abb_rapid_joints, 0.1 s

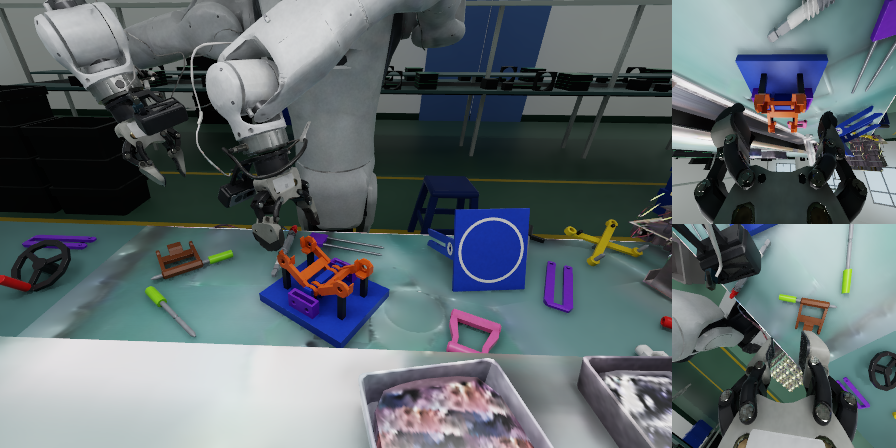R joints -109 -13 117 -128 3 -11 82, 284 -286 181, 9 38 -92, 69 -69 -22, 34. L joints 157 108 -146 -76 4 -37 -65, 369 -53 107, 20 26 -94, -80 60 -1, 93. Camera 844 18 394, -87 0 -49, 0 100 0
T_ROB_R: MoveAbsJ [-108.7,-12.8,117.2,-127.9,3.3,-10.7,81.6], vmax, fine, tool0;
T_ROB_R: g_MoveTo 34.4;
T_ROB_L: MoveAbsJ [156.8,108.2,-145.8,-75.5,3.9,-36.6,-65.2], vmax, fine, tool0;
T_ROB_L: g_MoveTo 93.1;

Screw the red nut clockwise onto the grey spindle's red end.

T_ROB_R: MoveAbsJ [-109.0,-9.8,116.0,-129.9,5.3,-4.9,82.6], vmax, fine, tool0;
T_ROB_R: g_MoveTo 33.5;
T_ROB_L: MoveAbsJ [154.1,103.4,-147.5,-81.0,4.1,-36.8,-66.1], vmax, fine, tool0;
T_ROB_L: g_MoveTo 94.1;
